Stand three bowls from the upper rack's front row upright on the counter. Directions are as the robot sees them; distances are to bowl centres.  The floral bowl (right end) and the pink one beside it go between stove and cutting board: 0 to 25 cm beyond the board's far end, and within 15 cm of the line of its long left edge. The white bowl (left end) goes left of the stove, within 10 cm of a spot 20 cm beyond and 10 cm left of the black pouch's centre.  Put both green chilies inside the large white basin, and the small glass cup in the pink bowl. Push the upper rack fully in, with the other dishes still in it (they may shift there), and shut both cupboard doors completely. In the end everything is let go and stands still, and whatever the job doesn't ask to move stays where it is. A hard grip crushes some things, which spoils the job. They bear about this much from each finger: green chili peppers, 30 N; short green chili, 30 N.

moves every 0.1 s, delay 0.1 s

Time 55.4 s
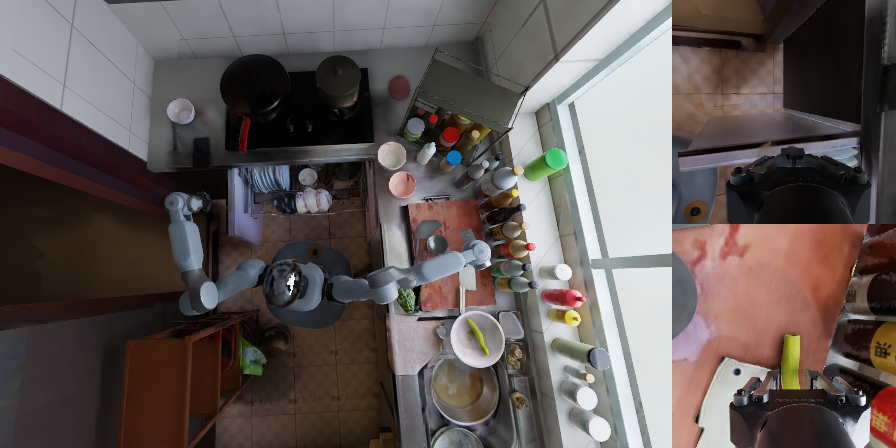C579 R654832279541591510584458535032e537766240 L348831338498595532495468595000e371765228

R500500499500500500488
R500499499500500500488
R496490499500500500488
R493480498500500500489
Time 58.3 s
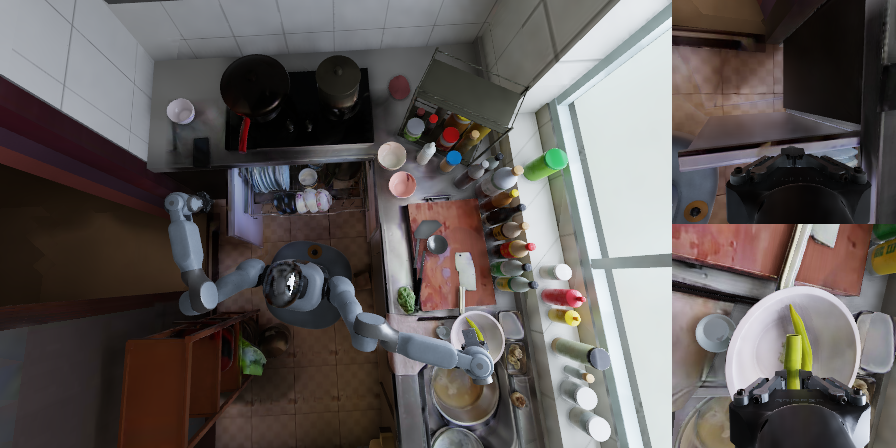C579 R637817184537593501590463522015e520766201 L348831338498595532495468595000e371765228

R508542501
R504537501e507500505
R501529500e506500505
R499514499500501502519
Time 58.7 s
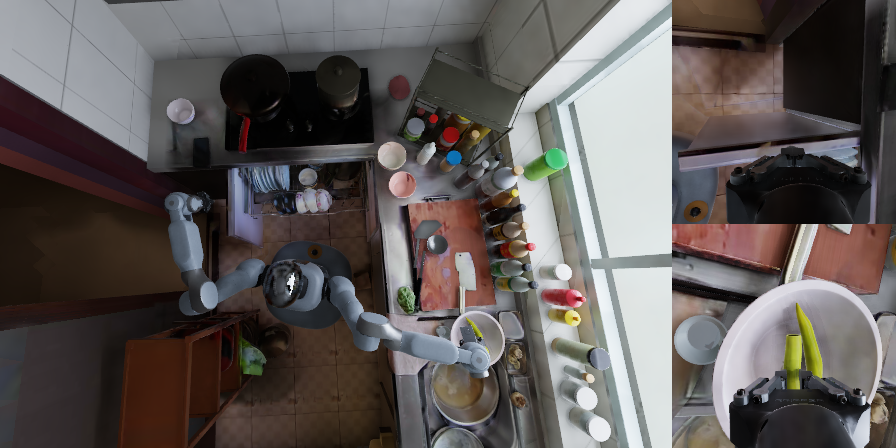C579 R640831185537593501591463522015e522766201 L348831338498595532495468595000e371765228

R498506500500501502519
R500501500500500500513
hold
hold
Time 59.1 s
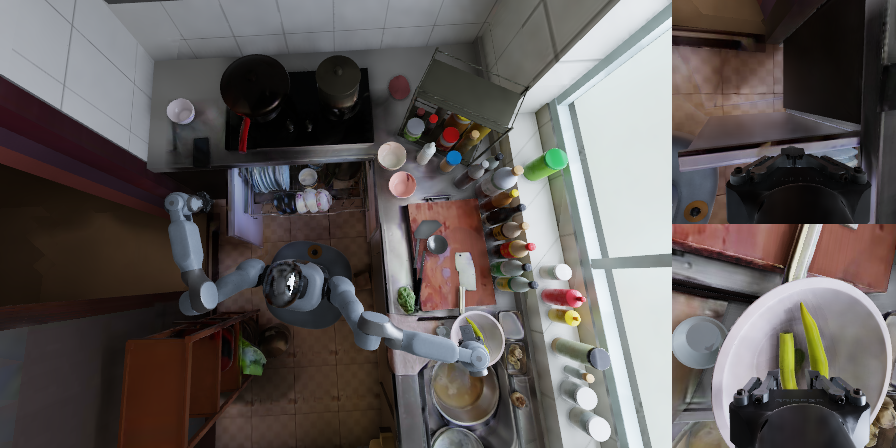C579 R640833185536593501591465521032e523766202 L348831338498595532495468595000e371765228

hold
hold
R497491500
R494481501
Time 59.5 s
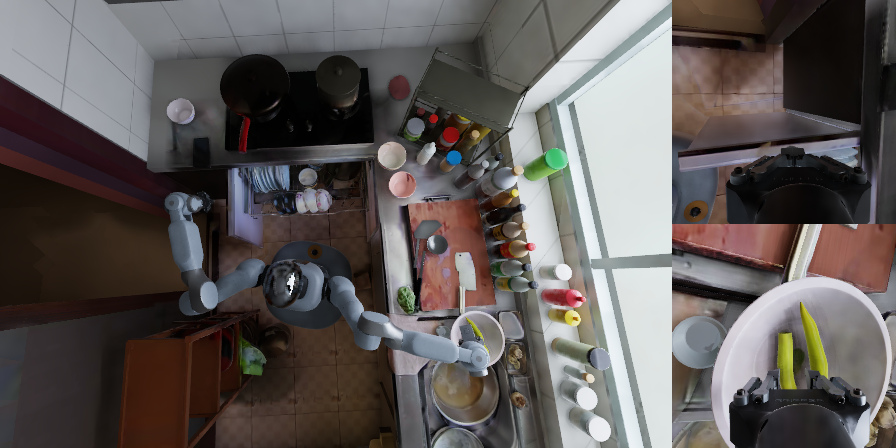C579 R640833185536593501591465521032e523766202 L348831338498595532495468595000e371765228

R485462503500503499500
R476449506501506499500
R458463511503514499494
R444486515505522500494
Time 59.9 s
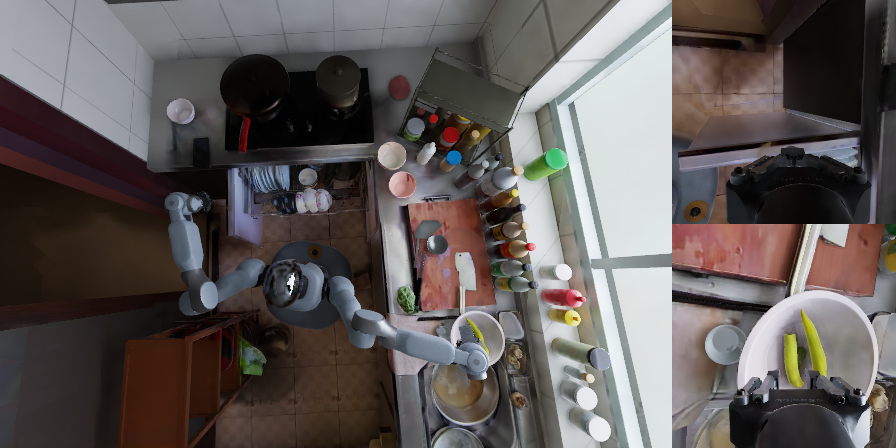C579 R631820186535594500593465513031e516763205 L348831338498595532495468595000e371765228

R440509514504519503491e448485531
R445519511502513504494e457490529
R458520506501508504500
R471516504500505503500
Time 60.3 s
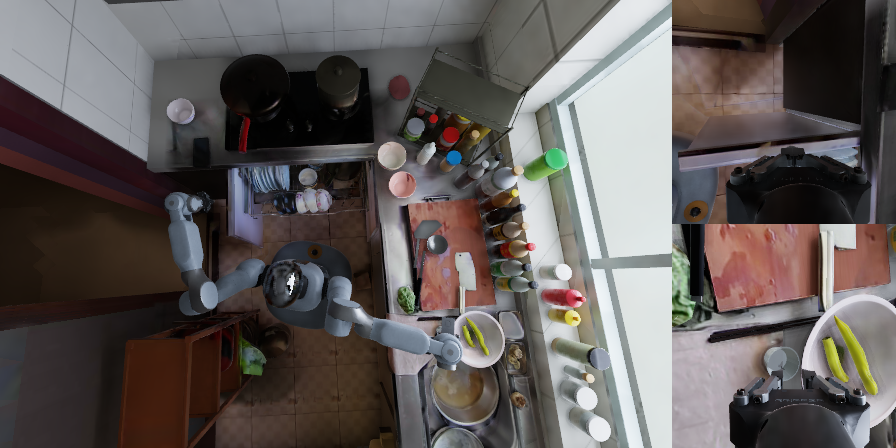C579 R610821190533594497594467489023e497758215 L348831338498595532495468595000e371765228

R487509502500502502500
R496503501
hold
hold
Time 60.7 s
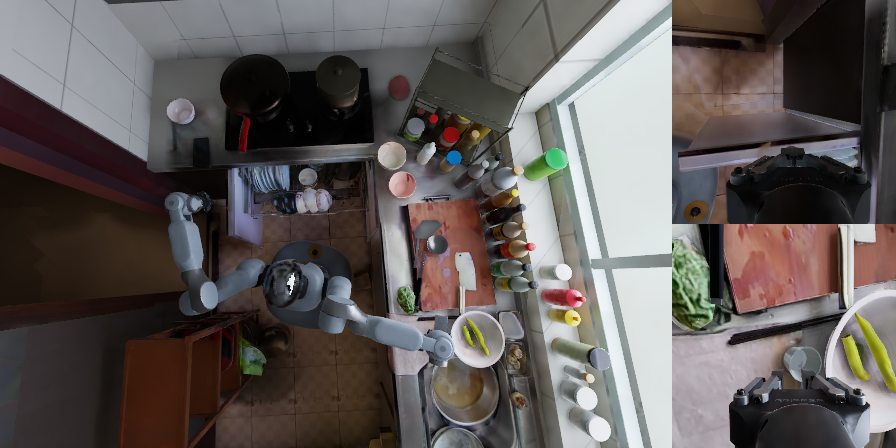C579 R604824191531595496594469486022e493758217 L348831338498595532495468595000e371765228

hold
R502507500501500502500
R505515500501500503500
R506520500
R506521500
R504520499e509499503
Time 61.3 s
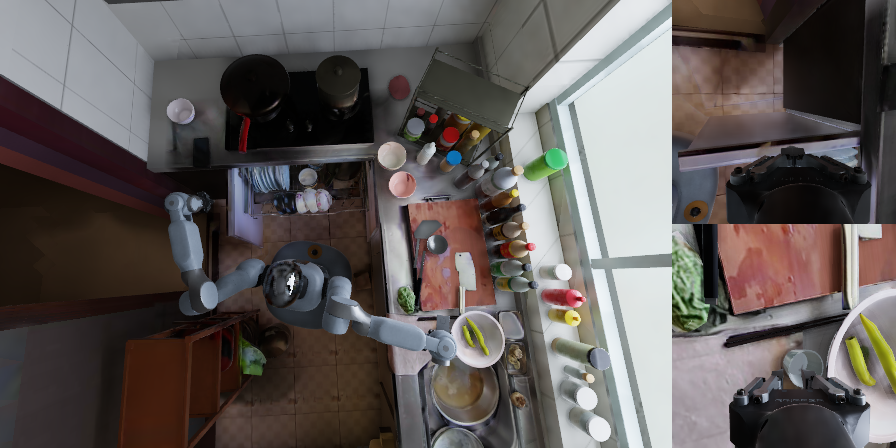C579 R607830191529596497595471486022e496758216 L348831338498595532495468595000e371765228

R503519499e510499504
R501511499
R499505501
hold
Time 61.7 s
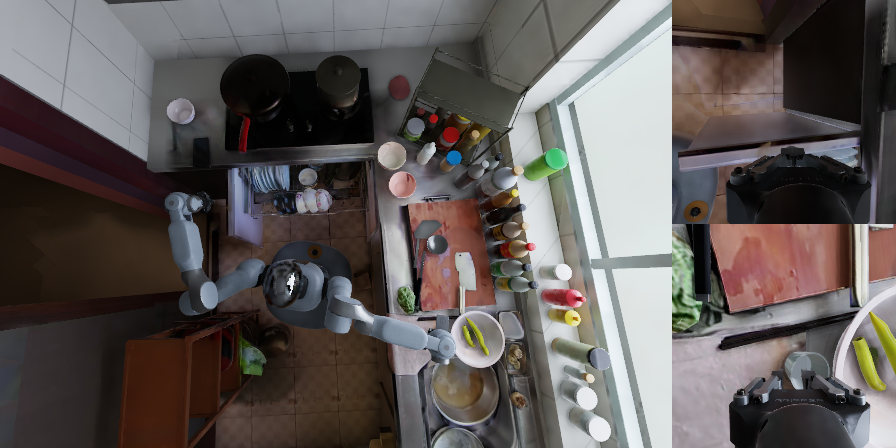C579 R608835190528596497595472486022e498758217 L348831338498595532495468595000e371765228

hold
R500501500500500501494
R500501500500500501494
R501500500500500500488
R501499500500500500490
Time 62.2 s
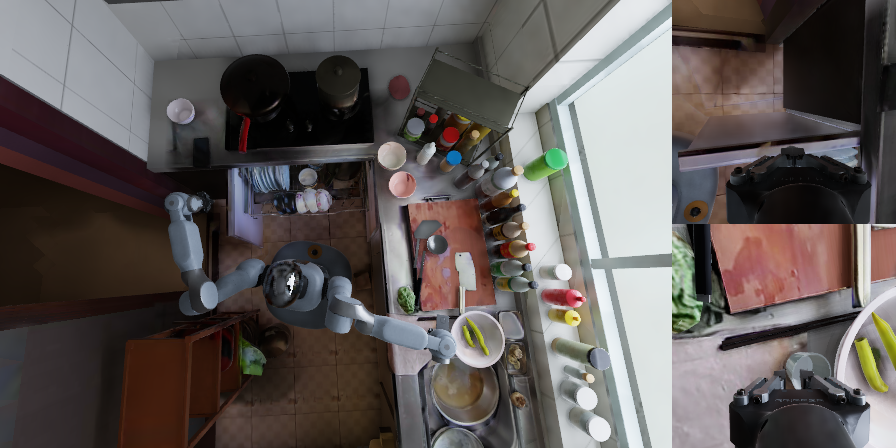C579 R607835191527596497595473486016e498758217 L348831338498595532495468595000e371765228

R500499500500500500492
R500499500500500500494e502499506
R493494503500499499495e492498509
R487489504499499498500
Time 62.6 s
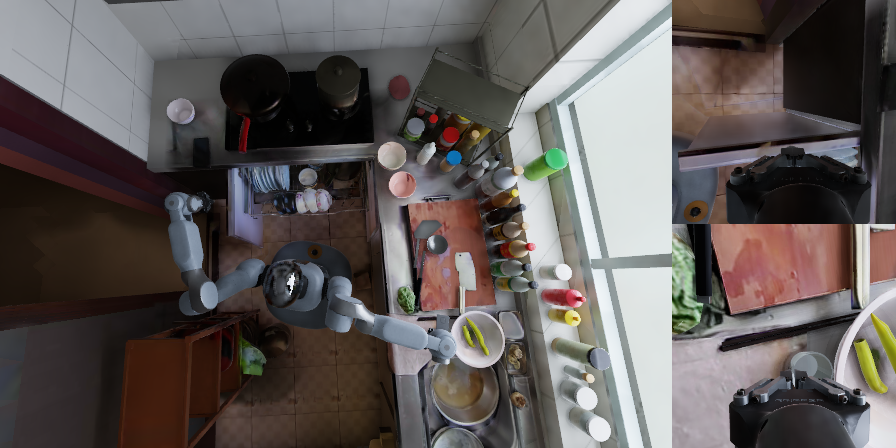C579 R607835191528596497595472487004e498757219 L348831338498595532495468595000e371765228

R490476515499496496500
R496466525500493495500
R513471540500490495504e518497580
R523480537494492496500e518501551
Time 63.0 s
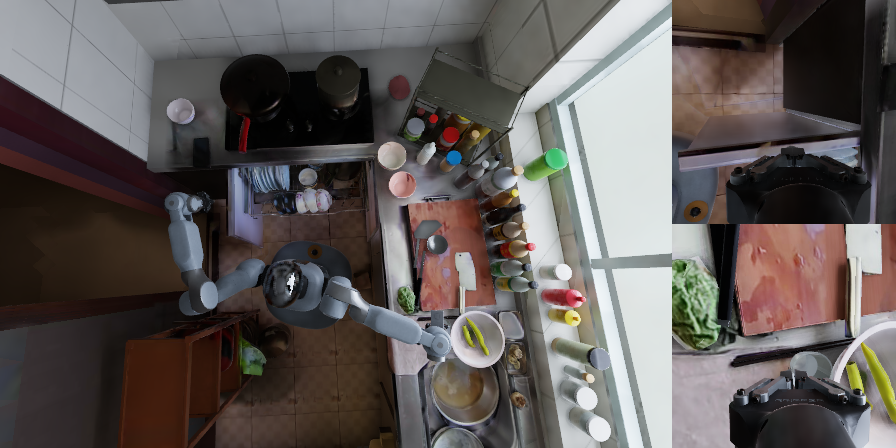C579 R606825201534594503594467494004e495756231 L348831338498595532495468595000e371765228

R528490551497489498500
R528492559499487498500
R520492564500485498500
R511492566500485498500
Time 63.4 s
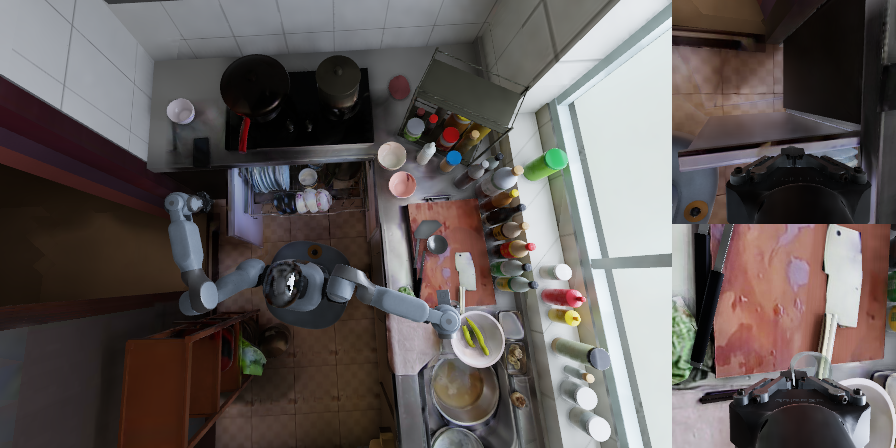C579 R615820221536593505592463510004e500757244 L348831338498595532495468595000e371765228

R502492567500485499500
R496491568500484499500e488499491
R493491567500484499500e488497472
R492489570502484498500
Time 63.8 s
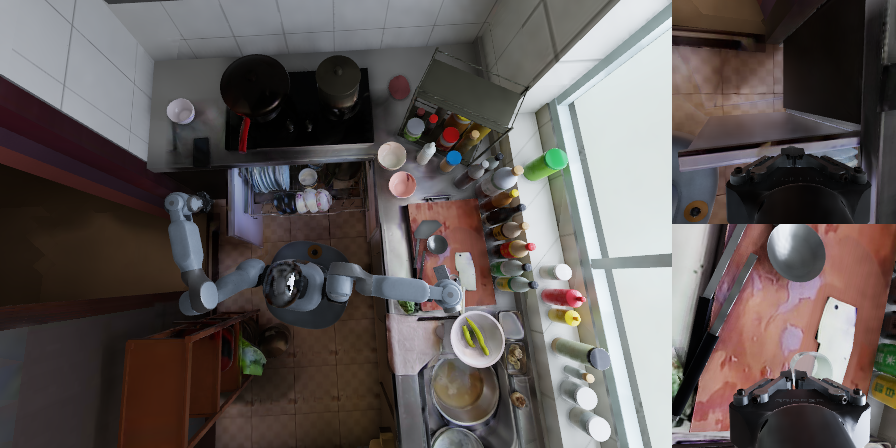C579 R615818251535593513588463531004e498757245 L348831338498595532495468595000e371765228

R490490571502483498500
R488492569501484499500
R484493567501484499500
R482494566500484499500e505499490
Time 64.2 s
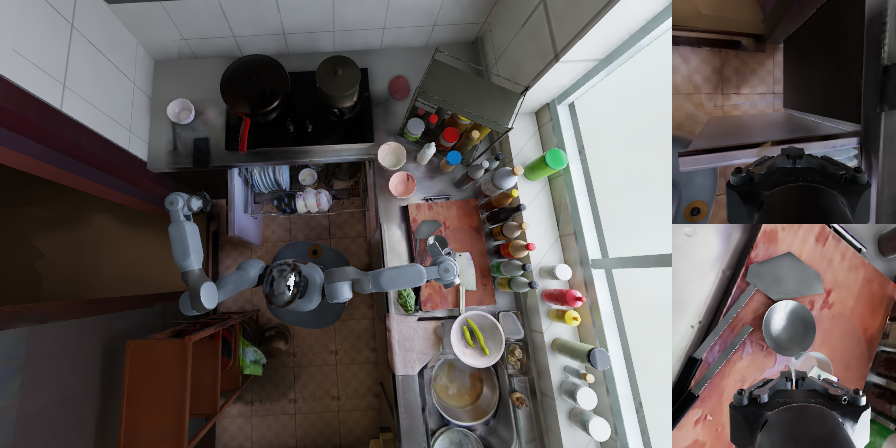C579 R611815275533592521579461547004e497756241 L348831338498595532495468595000e371765228

R477496565500484500500e507499489
R474496565501484500500
R471497563500484500500
R469500561499484500500e511500498
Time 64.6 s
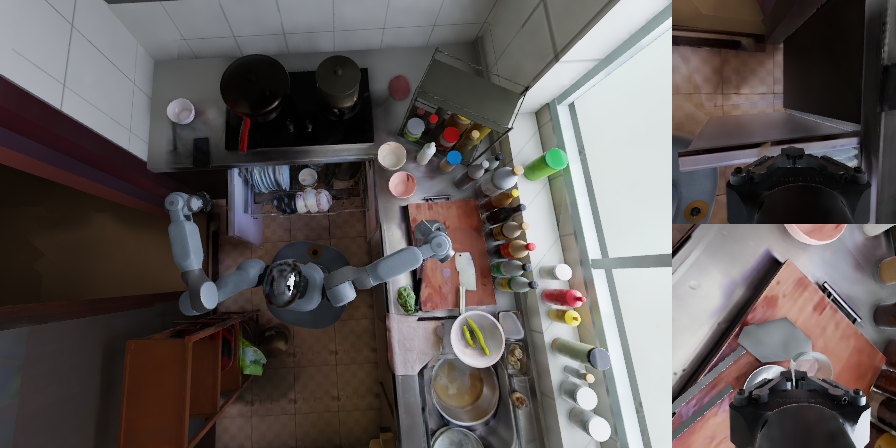C579 R602814301528592528567460563004e499756239 L348831338498595532495468595000e371765228

R466501560499485500500e514500494
R462500561501484501500
R463499559500484501500
R463502558499485501500e518502510
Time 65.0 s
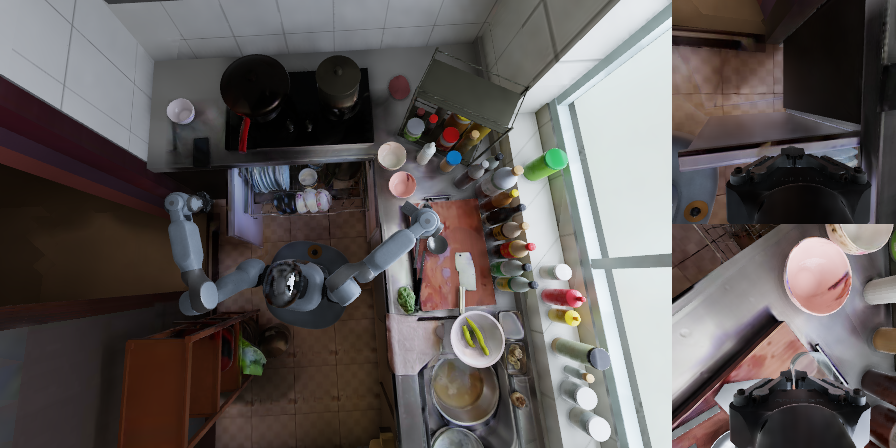C579 R588814324521592532553461576004e503756240 L348831338498595532495468595000e371765228

R464502556499486500500e522503508
R463502556500485501500
R473501542500489501500
R483502528500493501500e518504506
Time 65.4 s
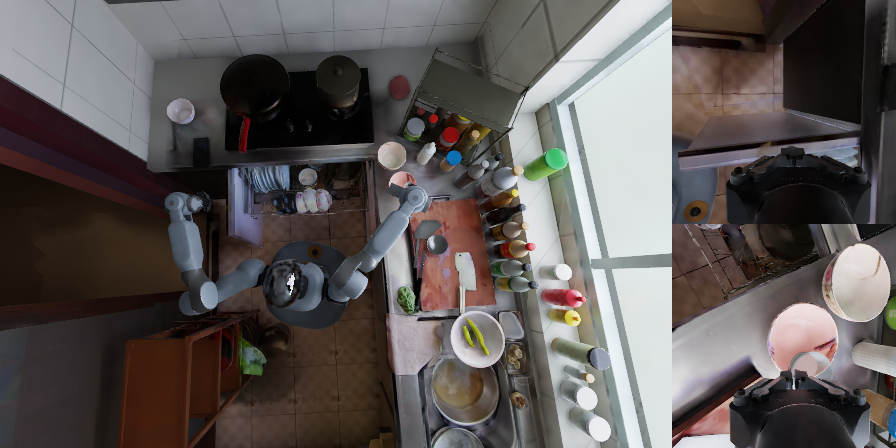C579 R574814345515593534537463585004e509758245 L348831338498595532495468595000e371765228

R493501512500497500500e516502498
R494500506
R498499501
hold
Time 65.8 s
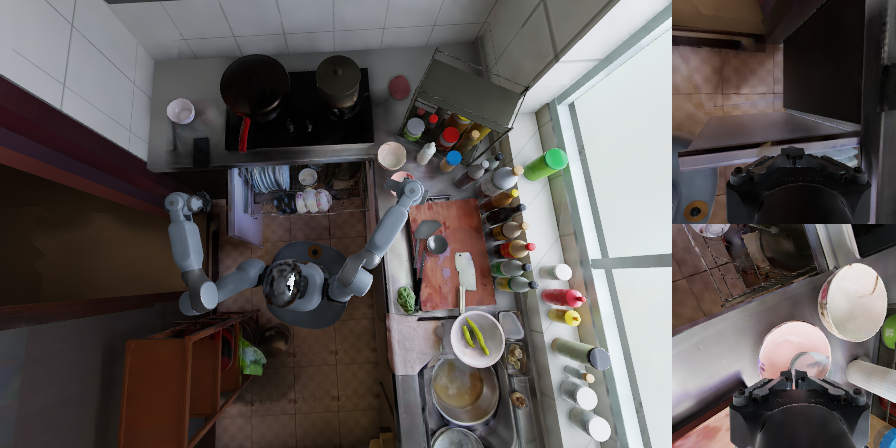C579 R571815350513593535534463587004e513758247 L348831338498595532495468595000e371765228

hold
R500507501499499501500
R500516502497499502500
R500527502495499502500
R500534503493498503500e523507508
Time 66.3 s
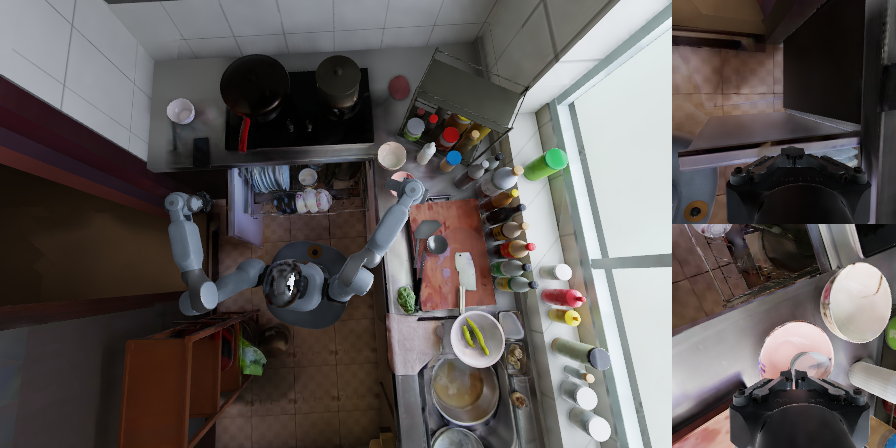C579 R571818351512594533534465587004e514759248 L348831338498595532495468595000e371765228

R500535502493498503500e526508507
R498532504494498504500
R497522502496498502500
R499516501497499501500
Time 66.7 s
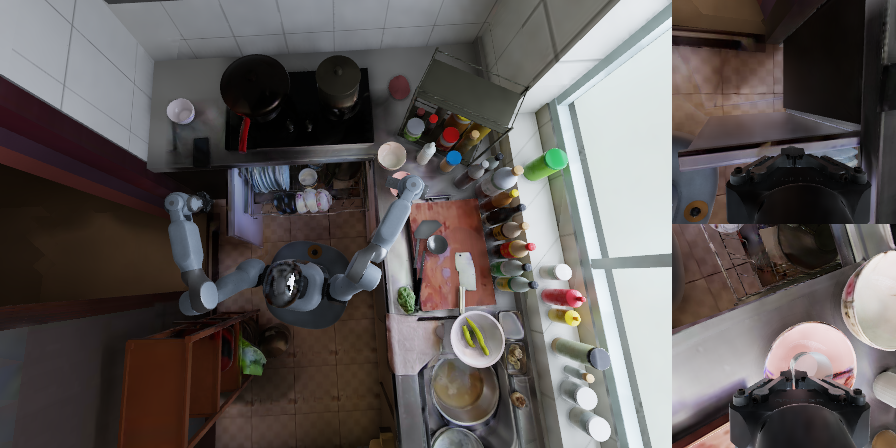C579 R571830352508597525533474591004e521761252 L348831338498595532495468595000e371765228

R500508500498499501514e511503499
R500505500499500500513e512503497
R499502502501500501510
R498501501
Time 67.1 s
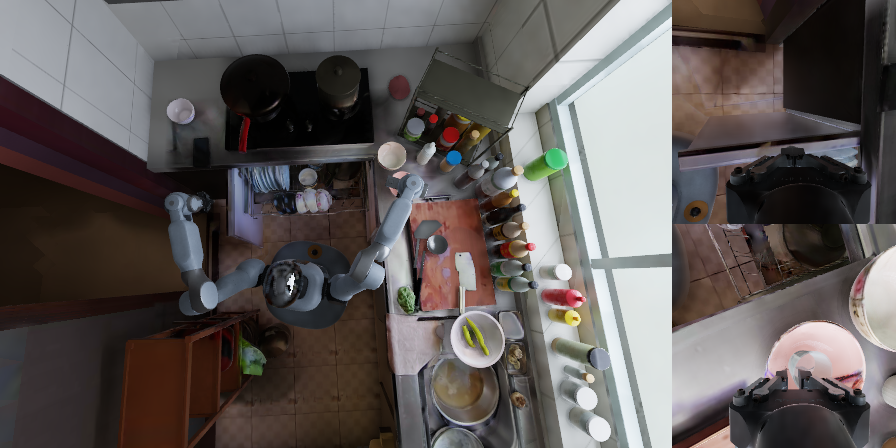C579 R571833352508597523532476591014e524762252 L348831338498595532495468595000e371765228

hold
hold
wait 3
R499491498502498499500
R498481496504495499500
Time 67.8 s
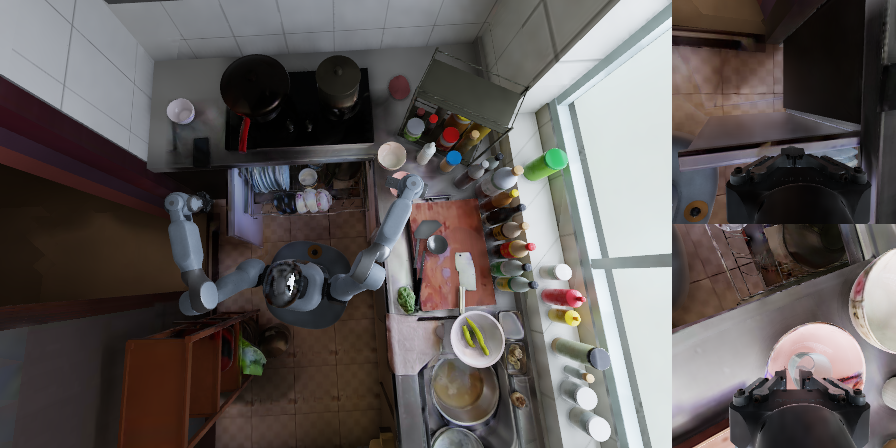C579 R571833352507597524532475592016e524762250 L348831338498595532495468595000e371765228

R485469491509491499500
R472463487512488498500
R451478487510490498494
R438497488508492499494e485496451
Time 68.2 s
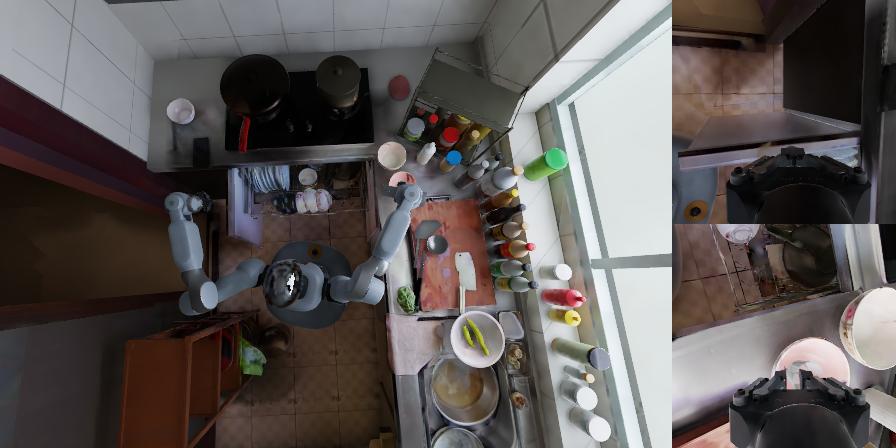C579 R563822348505593537519463591015e522760237 L348831338498595532495468595000e371765228

R431511487506492499493e488500453
R431511487506492499500
R436521487505492499500
R440530487505493499500e499507466
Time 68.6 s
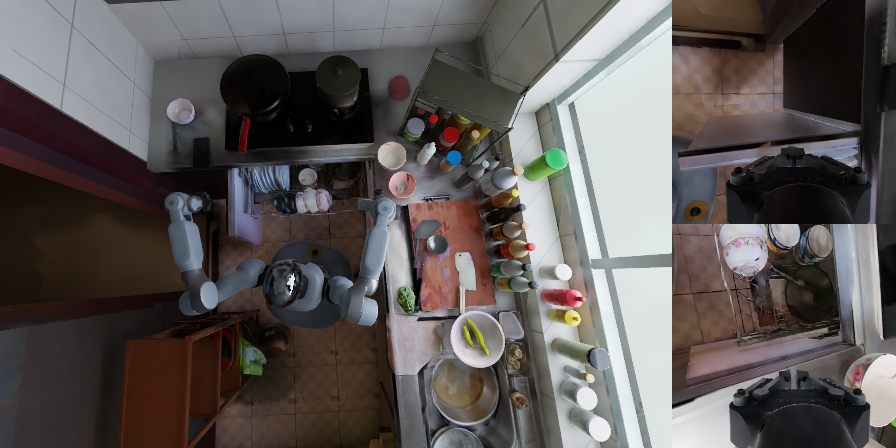C579 R537825345502588547509453588007e517759220 L348831338498595532495468595000e371765228

R452546486504494499495e510509472
R460555488504494499495
R475565487502496500500
R485569488500497500500e518504504
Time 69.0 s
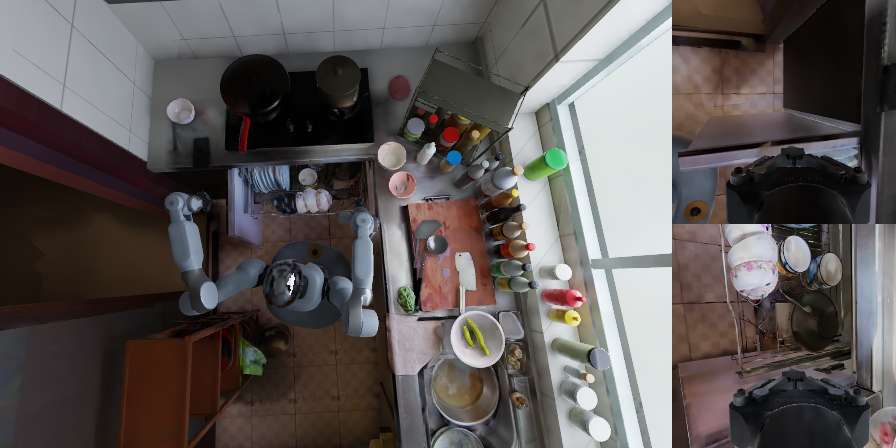C579 R519842341499584554502446584000e518762211 L348831338498595532495468595000e371765228

R492571489499498500500e523503515
R491573490499497500500
R492573489499498500500
R493574487499498501500
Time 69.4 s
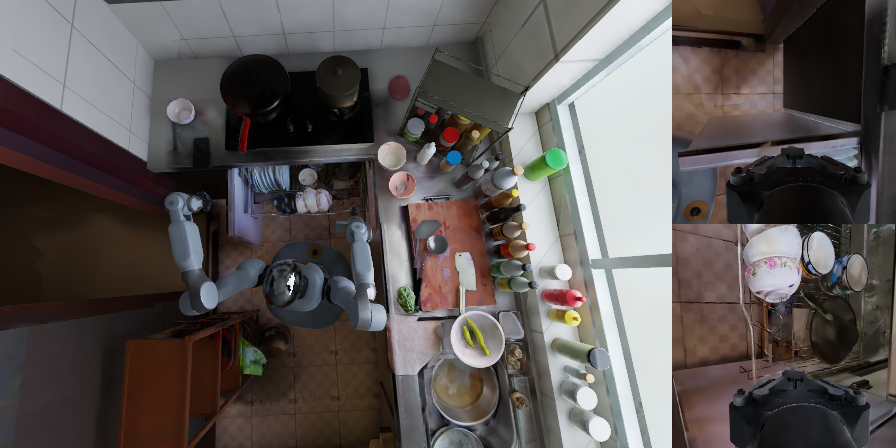C579 R515868340498582557498443582000e525762218 L348831338498595532495468595000e371765228

R494572490
R495571491498499501500
R496565498
R497562501497500500500
